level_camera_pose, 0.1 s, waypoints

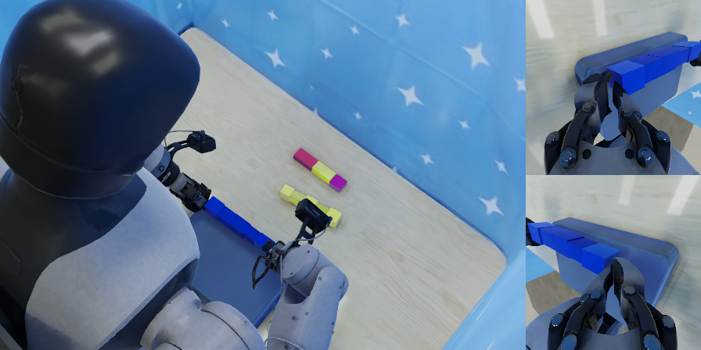R 19 1284 524, -29 80 52, 74 54 -40, 0. L -127 1288 640, 58 80 -16, 57 -54 -62, 0. Camera 1369, 0 88 48, 100 0 0
R505821381471580552574554460000 L468822410558580484557446438000

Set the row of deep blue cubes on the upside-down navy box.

R500822377468579552574555462000 L466822402559579482556445438000
